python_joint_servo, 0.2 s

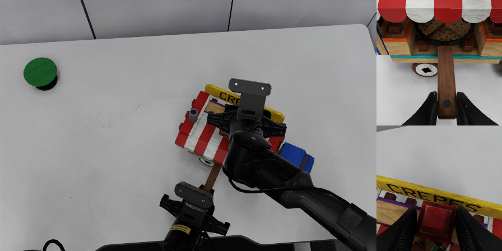R joints 42 91 -66 -48 53 81, 364 -150 220, 68 -17 -71, -25 -97 0, 36. L joints -77 108 -50 -79 -40 45, 230 -63 103, 73 -39 -56, -47 -88 1, 17. Camera 24 -13 940, 40 -2 -92, -6 -100 0
right.servo_j([0.741, 1.587, -1.157, -0.838, 0.932, 1.406])
right.gripper.move(0.036)
left.servo_j([-1.341, 1.878, -0.866, -1.384, -0.706, 0.793])
left.gripper.move(0.017)

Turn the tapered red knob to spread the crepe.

right.servo_j([0.737, 1.568, -1.143, -0.827, 0.918, 1.384])
right.gripper.move(0.000)
left.gripper.move(0.000)
